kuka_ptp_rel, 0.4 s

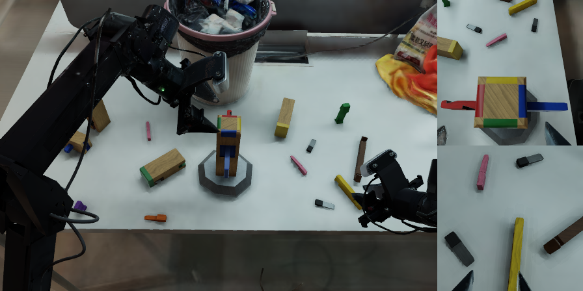R joints -14 85 43 -13 -33 -38, 358 -291 71, 56 41 -72, 58 -81 -2, 31. L joints -21 126 135 -75 37 59, 429 39 224, 6 -68 -73, -100 -8 -1, 71. Camera -2 12 716, 58 2 -81, 6 -100 2

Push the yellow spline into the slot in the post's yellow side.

R: PTP_REL {A1 -1.66, A2 0.12, A3 -1.28, A4 1.26, A5 0.08, A6 0.10}
R: GRIP(29.9)
L: PTP_REL {A1 -0.05, A2 0.54, A3 1.00, A4 -0.80, A5 0.08, A6 0.15}
L: GRIP(72.2)
